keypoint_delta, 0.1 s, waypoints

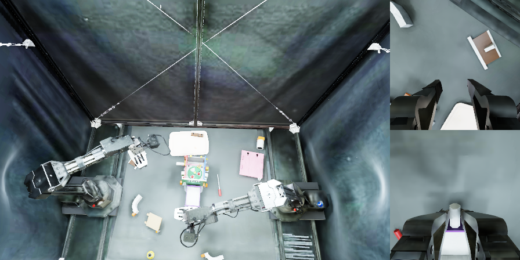R 8 1187 141, 2 99 17, -100 1 8, 15. L -246 1074 364, 3 100 1, -49 1 87, 33. Camera 1254, 2 90 44, 100 -2 0

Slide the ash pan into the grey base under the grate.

R503500509485500501514500498 L501509501490501502494501494
